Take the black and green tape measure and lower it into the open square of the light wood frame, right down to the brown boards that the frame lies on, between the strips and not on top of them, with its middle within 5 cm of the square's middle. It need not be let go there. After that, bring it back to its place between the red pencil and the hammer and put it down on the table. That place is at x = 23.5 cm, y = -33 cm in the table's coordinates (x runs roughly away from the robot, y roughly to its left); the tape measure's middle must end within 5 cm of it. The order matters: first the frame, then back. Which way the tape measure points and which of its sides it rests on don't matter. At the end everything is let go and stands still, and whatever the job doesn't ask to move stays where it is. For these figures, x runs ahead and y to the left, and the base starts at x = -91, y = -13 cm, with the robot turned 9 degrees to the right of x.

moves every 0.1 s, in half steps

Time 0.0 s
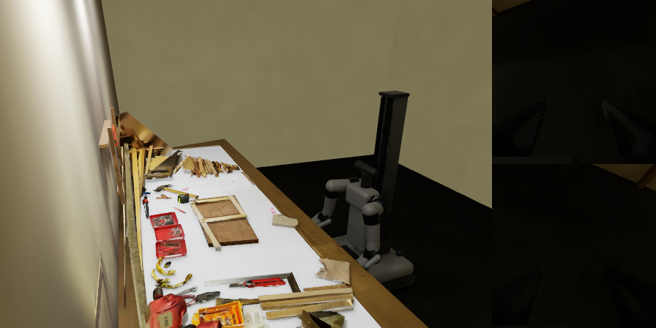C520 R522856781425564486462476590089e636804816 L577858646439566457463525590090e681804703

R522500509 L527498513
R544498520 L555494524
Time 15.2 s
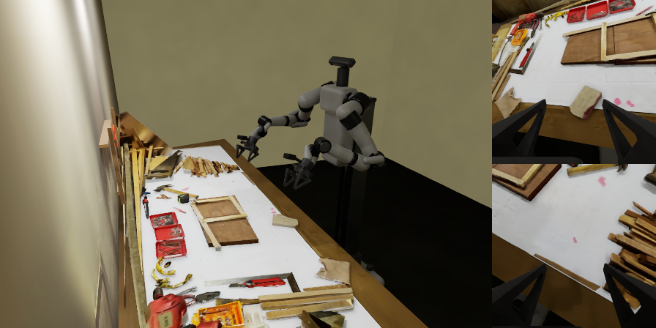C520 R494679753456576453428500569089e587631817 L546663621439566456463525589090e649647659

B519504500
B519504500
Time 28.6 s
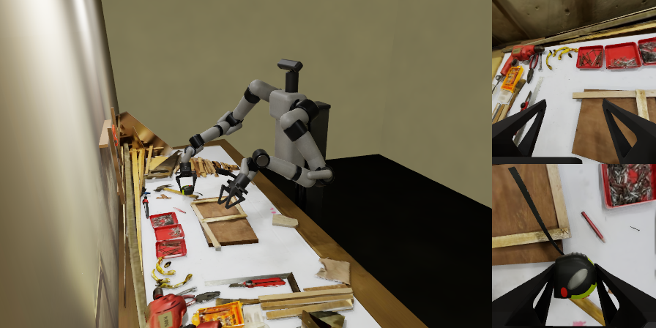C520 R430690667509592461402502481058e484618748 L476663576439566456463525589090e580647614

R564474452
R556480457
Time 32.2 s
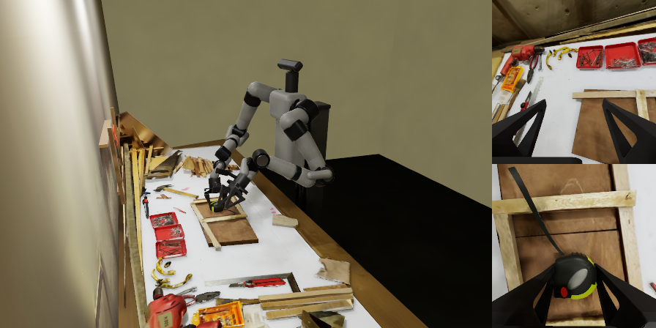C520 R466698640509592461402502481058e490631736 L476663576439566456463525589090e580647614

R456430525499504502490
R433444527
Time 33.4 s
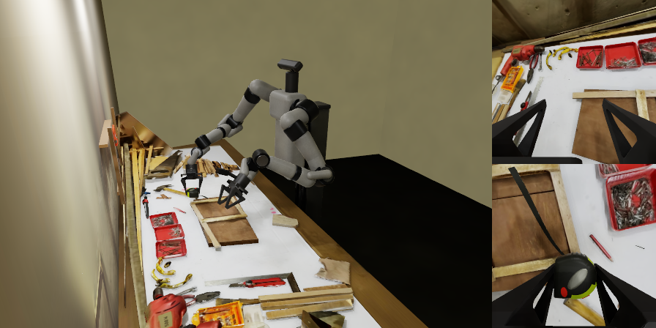C520 R434689658505592461401500487058e483621744 L476663576439566456463525589090e580647614

R458494520500502500490
R453504522
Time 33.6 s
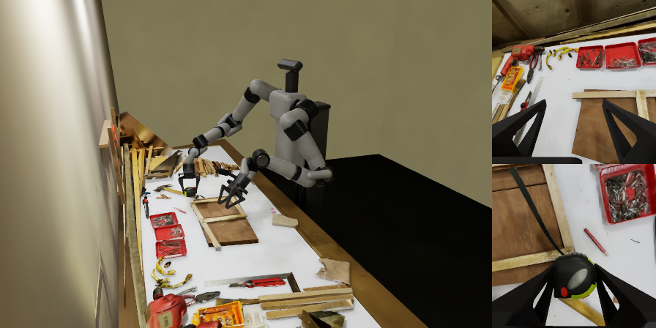C520 R431690660506592461401501487058e483620744 L476663576439566456463525589090e580647614

R435510533498504499490
R453498520
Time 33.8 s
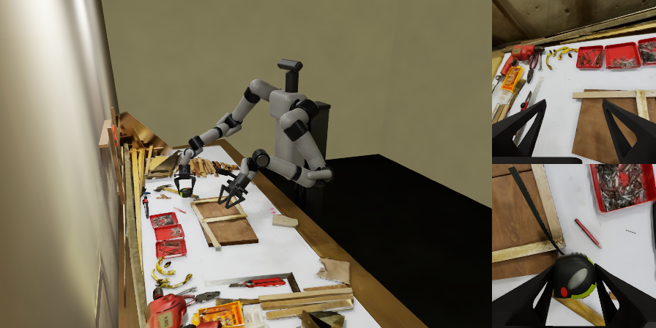C520 R425692665505592461400501490058e482620743 L476663576439566456463525589090e580647614

R466508510
R473520504
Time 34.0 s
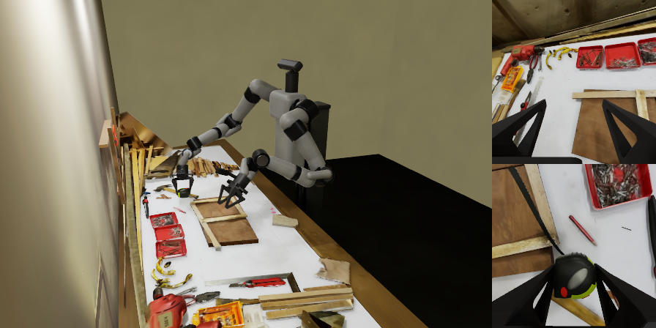C520 R422694665505592460401501489058e482620742 L476663576439566456463525589090e580647614

R470528512500502500490
R475520509
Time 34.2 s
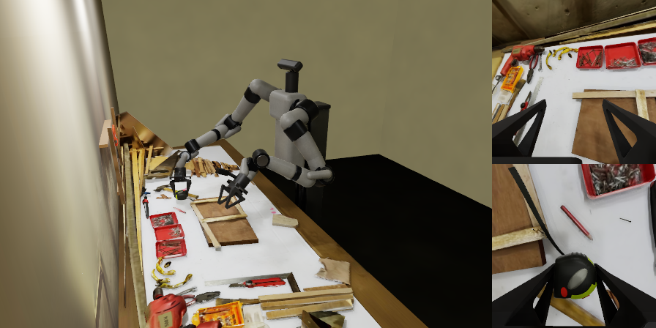C520 R419698668504592461400501491058e482621740 L476663576439566456463525589090e580647614

R488516497
R497512492
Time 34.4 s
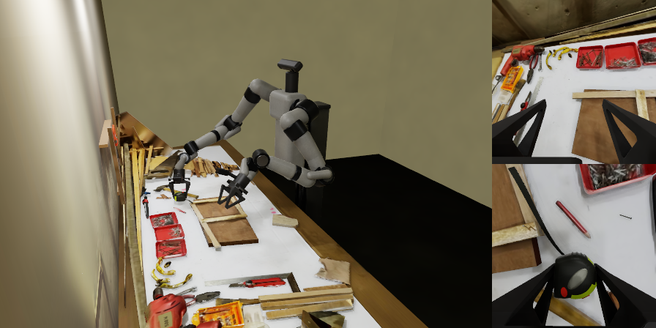C520 R418700668504592461400501491058e482621739 L476663576439566456463525589090e580647614

R498510495
R497510497
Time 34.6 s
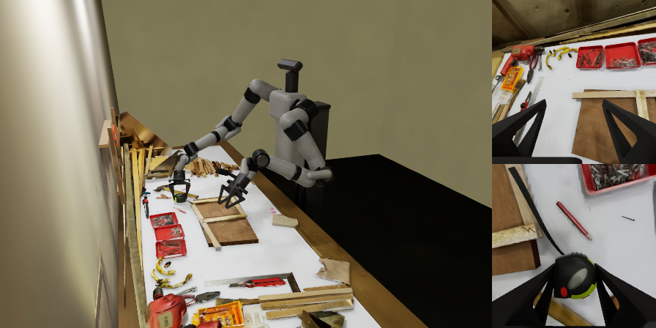C520 R418701667505592461401501490058e482622738 L476663576439566456463525589090e580647614

R494510498
R496506494
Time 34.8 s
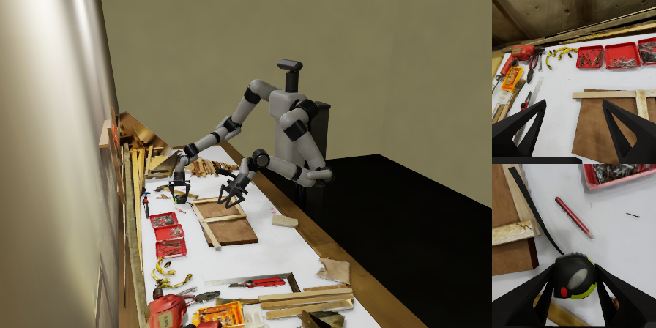C520 R418703668505592461401501490058e482623737 L476663576439566456463525589090e580647614

R497504492
R498502495
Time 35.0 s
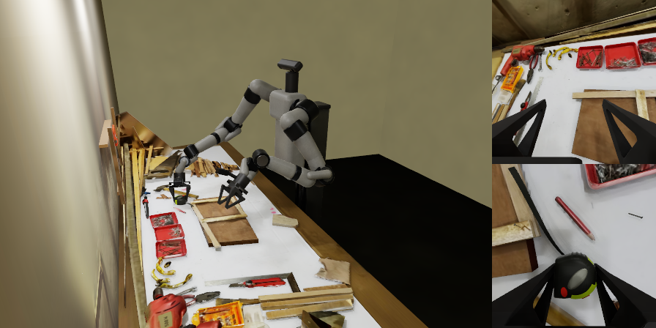C520 R419704667506592461401502490058e482623737 L476663576439566456463525589090e580647614

R494500498
R494498498
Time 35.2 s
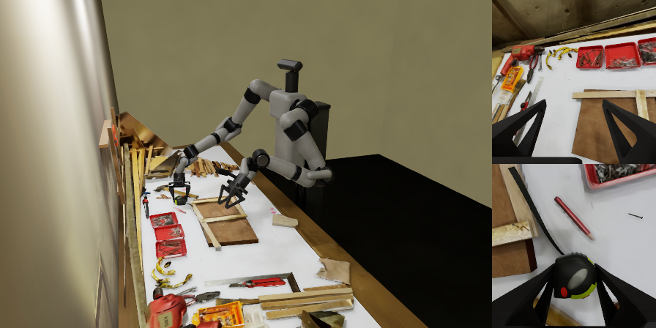C520 R418704667505592460401501490058e482623736 L476663576439566456463525589090e580647614

R496496499
R498496499
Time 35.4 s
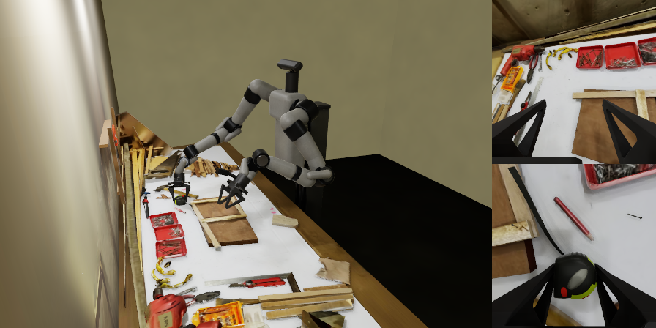C520 R418704667505592460401501490058e482623736 L476663576439566456463525589090e580647614

hold
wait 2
R498498499500500500522
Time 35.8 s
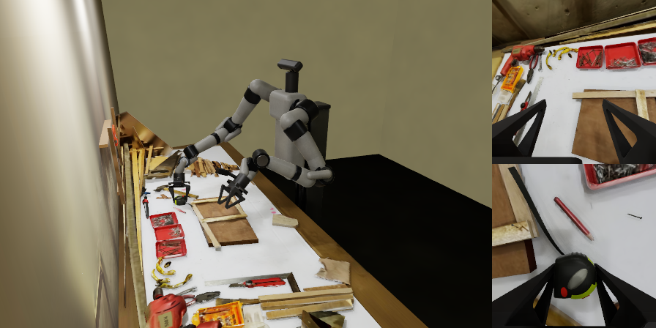C520 R418704667505592460401501490060e482623736 L476663576439566456463525589090e580647614

R498498499500500500522
R498496499500500500517
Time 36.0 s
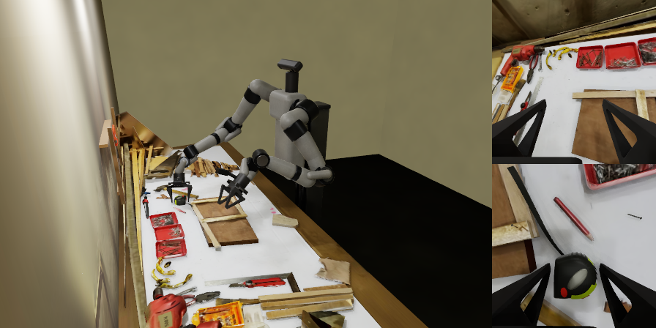C520 R418704667505592460401501490077e482623736 L476663576439566456463525589090e580647614

hold
hold
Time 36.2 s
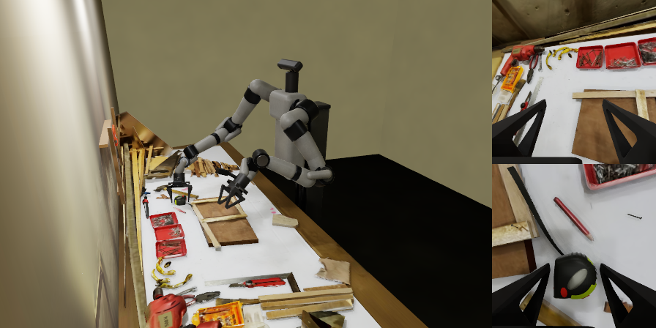C520 R418704667505592460401501490078e482623736 L476663576439566456463525589090e580647614

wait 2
R501466503
R500432506
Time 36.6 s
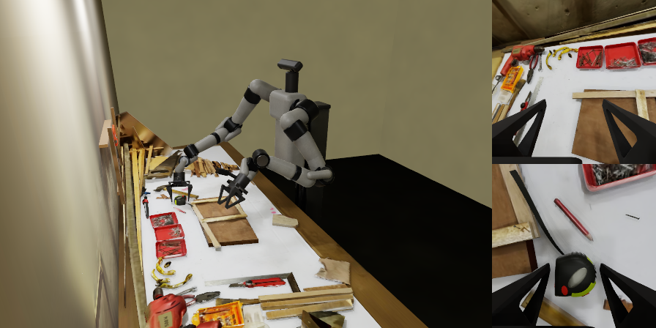C520 R418701667505592460400501490078e482622738 L476663576439566456463525589090e580647614

R497402512
R496396522
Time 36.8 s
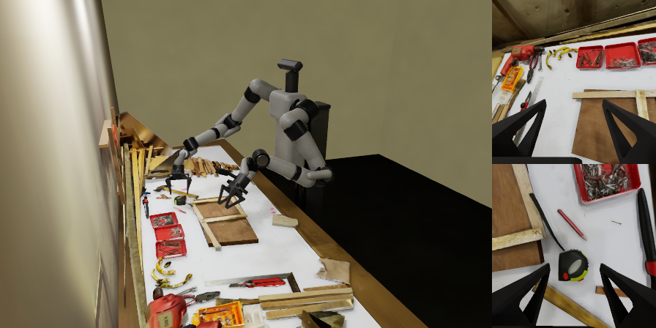C520 R417691668504591460400500491078e481619742 L476663576439566456463525589090e580647614

R498404527
R500414528
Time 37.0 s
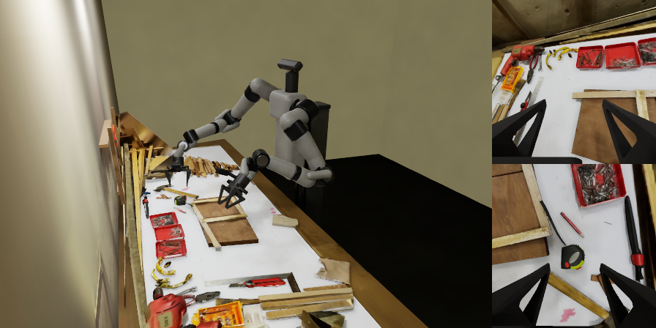C520 R417684669504591460400500490078e481616745 L476663576439566456463525589090e580647614

R503452519
R501480509
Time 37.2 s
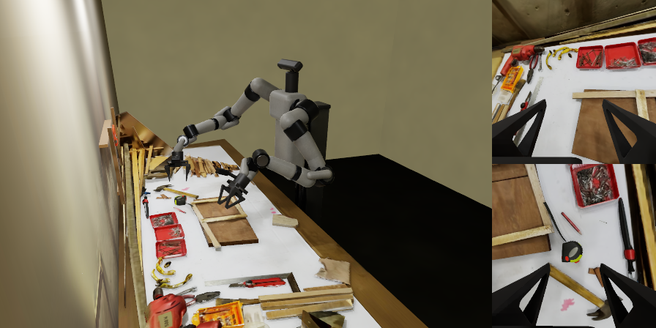C520 R416677672503592460400499490078e480612748 L476663576439566456463525589090e580647614

R506498500
R507500498
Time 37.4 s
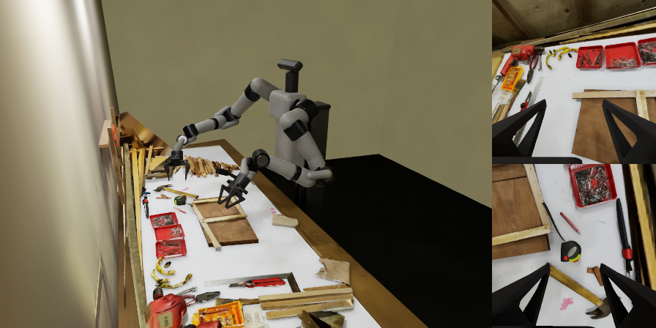C520 R416677672503592460400499490078e480612748 L476663576439566456463525589090e580647614

R509500499
R509500499
R506500500
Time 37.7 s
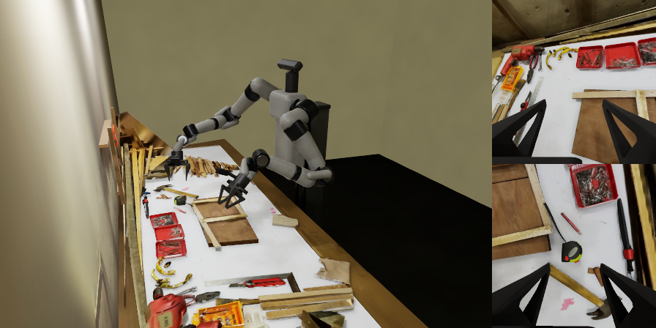C520 R416677672503592460400499490078e480612748 L476663576439566456463525589090e580647614

hold
hold
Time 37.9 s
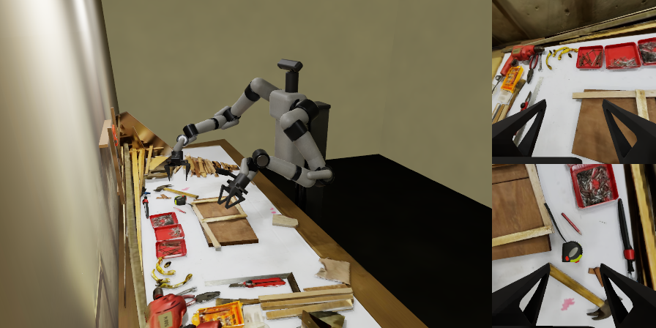C520 R416677672504591460400500490078e480612748 L476663576439566456463525589090e580647614

hold
hold
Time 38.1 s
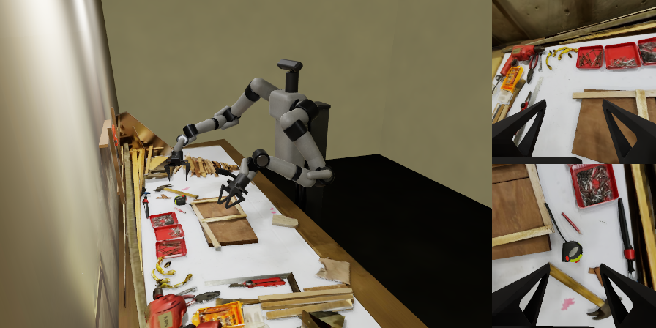C520 R416677672504592460400500490078e480612748 L476663576439566456463525589090e580647614

hold
hold
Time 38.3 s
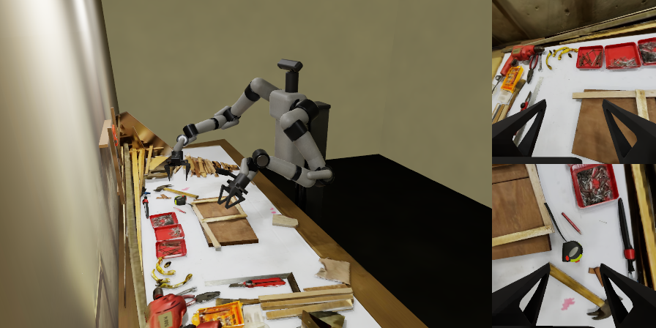C520 R416677672504592460400500490078e480612748 L476663576439566456463525589090e580647614

hold
hold
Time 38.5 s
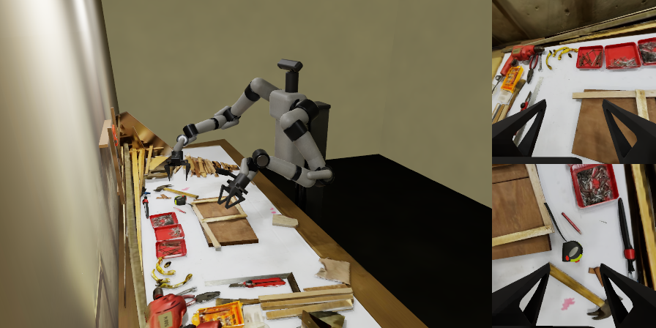C520 R416677672504592460400500490078e480612748 L476663576439566456463525589090e580647614

hold
hold
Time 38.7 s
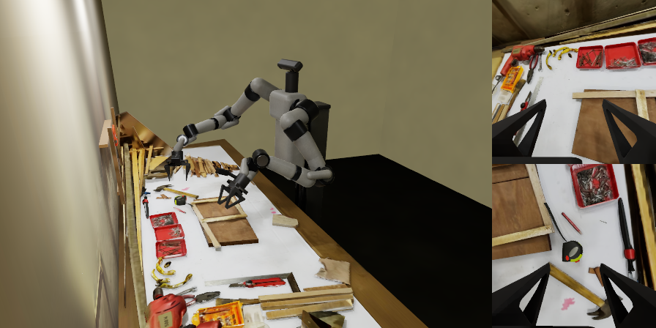C520 R416677672504592460400500490078e480612748 L476663576439566456463525589090e580647614

hold
hold
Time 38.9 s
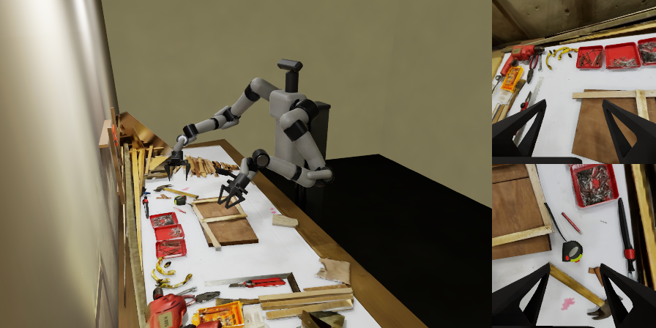C520 R416677672504592460400500490078e480612748 L476663576439566456463525589090e580647614

done
